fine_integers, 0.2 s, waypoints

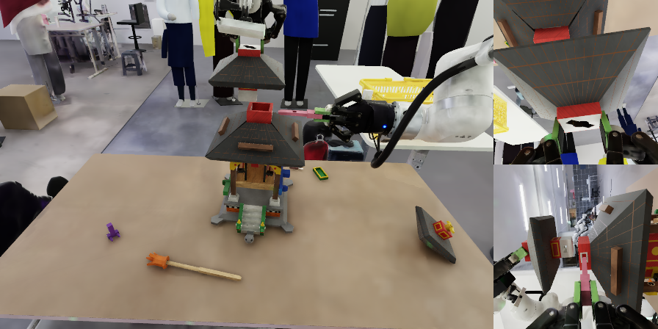R 514 -148 301, 10 100 0, 1 0 -100, 13. L 537 25 448, 51 -2 -86, 5 100 1, 49. Camera -101 18 577, 82 1 -57, 3 -100 2
51443,-14816,30134,-15698,713,-795,1341,53715,2492,44771,635,26099,-42,4864

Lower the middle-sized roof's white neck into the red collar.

51427,-14809,30107,-15686,725,-775,0,53083,449,44930,1037,26133,-313,838
